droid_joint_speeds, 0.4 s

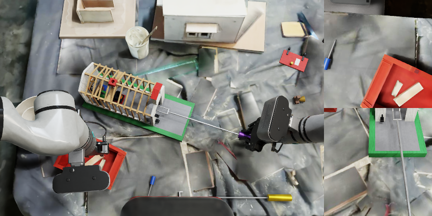R joints 16 71 -103 -102 -95 -75 135, 299 -220 58, 15 42 -89, 94 -33 1, 18. L joints 82 51 -8 118 72 57 -84, 241 177 122, 2 5 -100, -7 100 5, 32. Camera 108 2 853, 32 1 -95, 0 -100 -1

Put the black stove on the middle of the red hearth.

[-0.21, -0.12, 0.18, 0.39, 0.24, -0.01, -0.48, 1.00, 0.00, 0.00, 0.00, 0.00, 0.00, 0.00, 0.00, 0.50]
